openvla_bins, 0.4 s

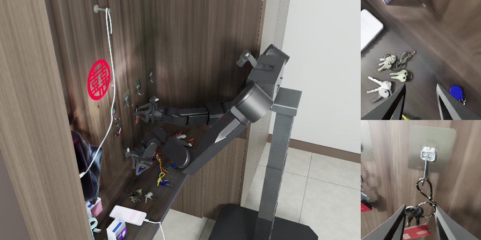R -216 -44 1959, -98 -12 18, 21 -64 74, 40. L -214 243 1866, -43 83 35, -39 -52 75, 45. Camera 1355, 0 -83 -56

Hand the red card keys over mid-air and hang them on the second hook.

121 129 129 128 128 128 0 128 128 128 128 128 128 119
